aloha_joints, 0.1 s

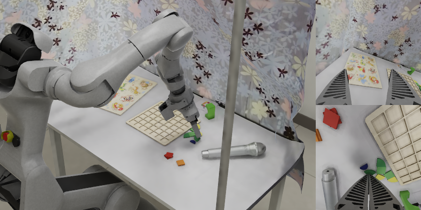R joints 48 -14 -154 -104 16 -18 37, 562 -192 24, 31 -20 -93, 54 84 0, 0. L joints 140 -18 -9 -167 -16 31 -10, 360 267 171, 93 2 -36, 14 -94 31, 119. Camera -683 -1147 1235, 60 57 -57, 69 -73 0
[2.447, -0.322, -0.157, -2.913, -0.287, 0.535, -0.178, 0.99, 0.846, -0.247, -2.680, -1.809, 0.280, -0.306, 0.638, 0.00]

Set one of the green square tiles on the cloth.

[2.447, -0.322, -0.157, -2.913, -0.287, 0.535, -0.178, 0.99, 0.846, -0.238, -2.666, -1.805, 0.287, -0.311, 0.648, 0.24]
